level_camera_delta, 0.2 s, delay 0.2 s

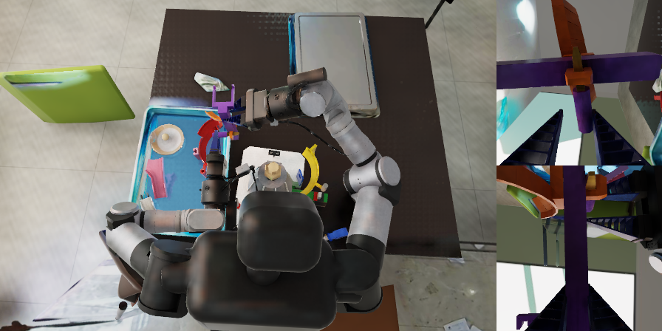R -75 908 501, -84 53 8, -2 12 -99, 22. L -109 1020 493, 7 -12 99, 4 99 11, 35. Camera 1341, -1 94 35, 100 1 0

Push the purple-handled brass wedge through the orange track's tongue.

R501500501500500500478 L498503487500499500501
